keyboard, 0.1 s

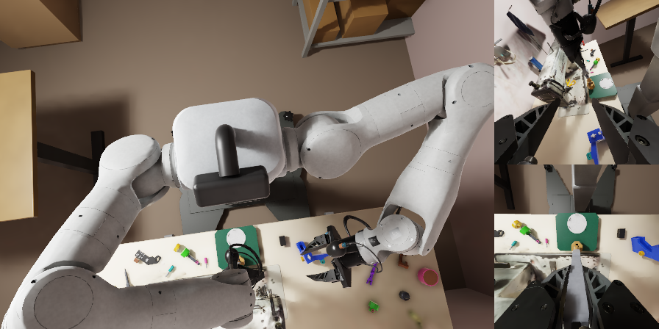R -30 878 -177, 0 100 0, 99 0 15, 16. L 158 787 -147, -71 61 -36, -12 40 91, 59. Camera 1047, 0 99 16, 100 0 0

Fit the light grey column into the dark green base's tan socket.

R> d1 f1 x16
